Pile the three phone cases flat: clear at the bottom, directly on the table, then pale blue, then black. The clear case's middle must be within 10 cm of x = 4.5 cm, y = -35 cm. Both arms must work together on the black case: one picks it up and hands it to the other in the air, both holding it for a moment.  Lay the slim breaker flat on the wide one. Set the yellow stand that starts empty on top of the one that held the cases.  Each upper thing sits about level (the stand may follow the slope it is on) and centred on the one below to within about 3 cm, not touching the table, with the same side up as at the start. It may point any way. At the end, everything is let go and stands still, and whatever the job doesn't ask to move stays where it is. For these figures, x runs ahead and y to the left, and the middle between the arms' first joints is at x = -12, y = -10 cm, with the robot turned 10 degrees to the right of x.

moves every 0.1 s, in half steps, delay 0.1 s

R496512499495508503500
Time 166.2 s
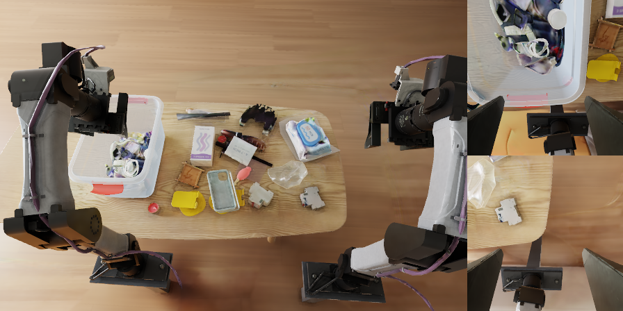C558 R593641347501588547600502495087 L417642357503589546600501491087

R492524499493514505500
R486544498486528510500
R478554500486536514500
R474558500483542516500
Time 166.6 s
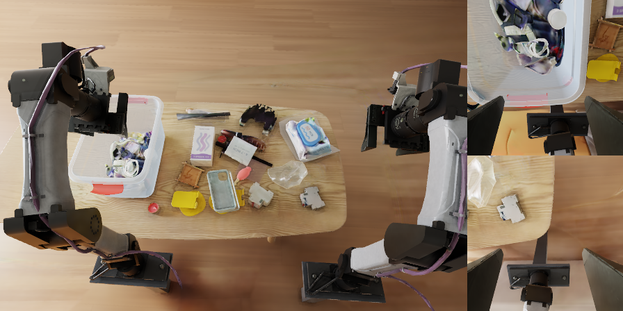C558 R591648346501592540599506484087 L417642357503589546600501491087

R472558497483546516500
R474558500483548516500
R474560500483550516500
R473562502483550516500
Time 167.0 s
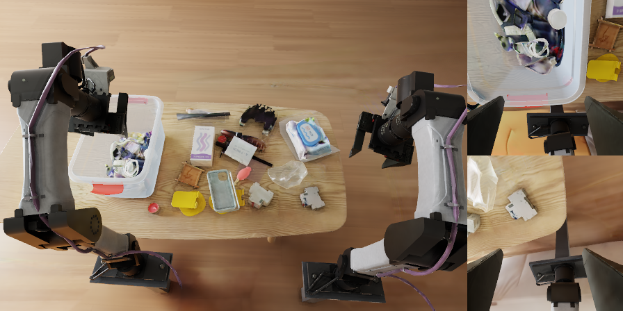C558 R588658345501596529592510462087 L417642357503589546600501491087

R471564501481550515500
R471564501481550515500
R471564501481550515500
R471564503481550515500
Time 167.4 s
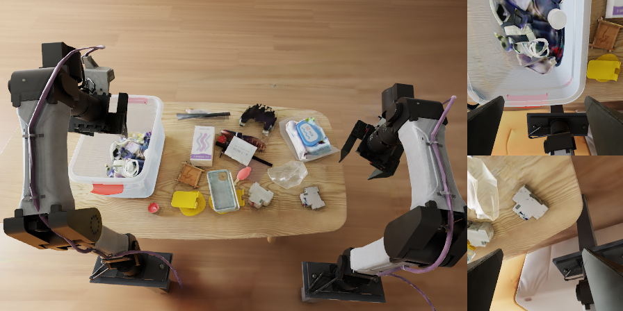C558 R584669344499598518578511439087 L417642357503589546600501491087

R469564503481548515500
R467564503481548517500
R465562502481548519500
R465558502481548519500
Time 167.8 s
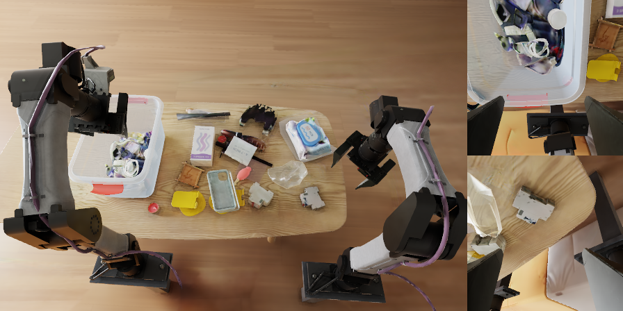C558 R581680343496600507560507421087 L417642357503589546600501491087

R465554502481548519500
R465552502482548521500
R467550503482548521500
R469548503483546519500
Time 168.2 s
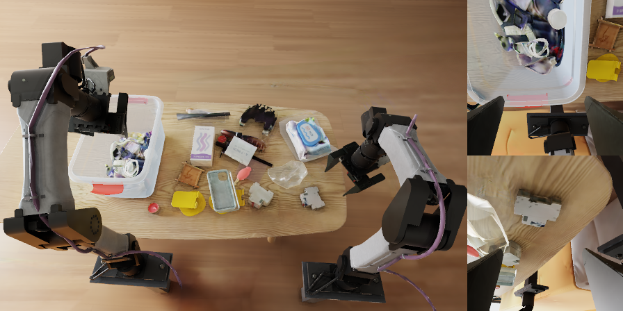C558 R577690343489599497540502408087 L417642357503589546600501491087

R471544503483542517500
R473548504490530514500
R475548502494518509500
R478544500497510508500
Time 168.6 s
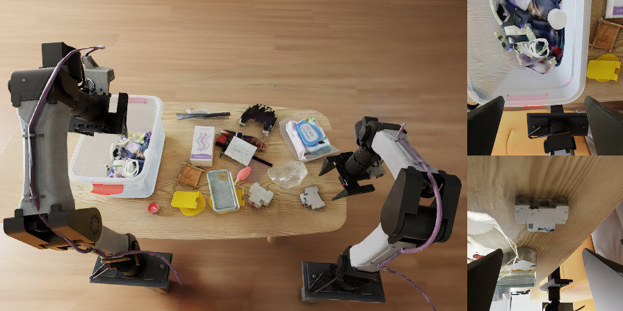C558 R574698343483598494524498403087 L417642357503589546600501491087

R482534499499506506500
R482528499
R480524497
R482522499
